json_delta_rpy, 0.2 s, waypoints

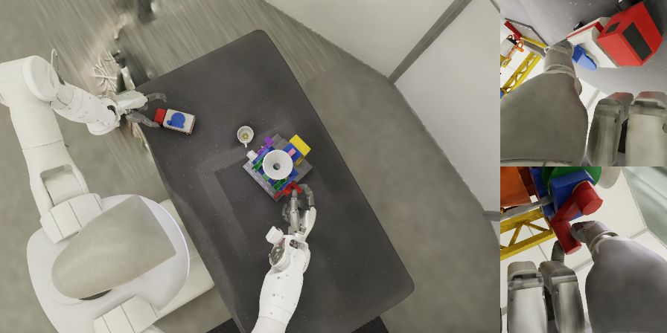R 557 -68 251, 14 92 36, -70 -16 70, 16, tips -45 -86 192, -43 -107 192, -23 -77 97, -4 -81 91, 15 -88 82. L 284 430 83, 39 -41 -83, 72 70 -1, 85, tips -56 51 200, -56 151 198, -21 75 100, -1 76 94, 18 83 84. Camera 385 -87 1322, 8 14 -99, 87 -50 0

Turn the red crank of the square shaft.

{"right": {"position": {"x": 3.1, "y": 1.1, "z": 7.0}, "rotation": {"roll": 0.4, "pitch": -0.3, "yaw": 0.0}, "grip": 0.09, "thumb": {"thumb_x": -0.1, "thumb_y": 0.1, "thumb_z": 0.1}, "index": {"index_x": -0.2, "index_y": -0.5, "index_z": 0.2}}, "left": {"position": {"x": -0.1, "y": -0.1, "z": 0.0}, "grip": 0.89, "thumb": {"thumb_x": 0.1, "thumb_y": 0.2, "thumb_z": 0.0}, "index": {"index_x": 0.1, "index_y": -0.3, "index_z": 0.1}, "ring": {"ring_x": 0.0, "ring_y": 0.0, "ring_z": 0.1}}}
